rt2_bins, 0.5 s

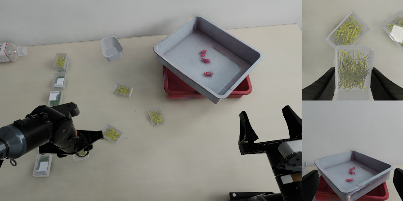R 189 -295 259, 100 3 3, 3 -100 0, 100. L 218 176 84, 10 -1 -100, 15 -99 2, 42. Camera -3 -4 721, 49 -6 -87, -11 -99 1

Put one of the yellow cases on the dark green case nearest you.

0 128 128 128 128 128 128 0 119 185 130 132 130 101 255
